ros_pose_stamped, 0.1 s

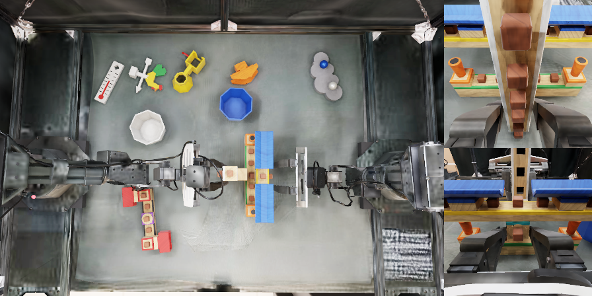R -4 -107 74, 1 98 -20, 100 0 1, 31. L 0 -1 78, 0 -86 -51, -100 0 0, 31. Camera -8 10 864, 10 -1 -100, 1 -100 1
right_pose: {position: {x: -0.0040, y: -0.1071, z: 0.0742}, orientation: {x: -0.546, y: -0.547, z: -0.451, w: 0.446}}
right_gripper: {position: 0.0309}
left_pose: {position: {x: -0.0002, y: -0.0008, z: 0.0779}, orientation: {x: 0.614, y: -0.613, z: 0.353, w: 0.350}}
left_gripper: {position: 0.0312}

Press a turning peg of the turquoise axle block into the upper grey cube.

right_pose: {position: {x: -0.0022, y: -0.1052, z: 0.0740}, orientation: {x: -0.545, y: -0.545, z: -0.449, w: 0.452}}
right_gripper: {position: 0.0179}
left_pose: {position: {x: -0.0001, y: -0.0008, z: 0.0779}, orientation: {x: 0.614, y: -0.613, z: 0.353, w: 0.350}}
left_gripper: {position: 0.0177}
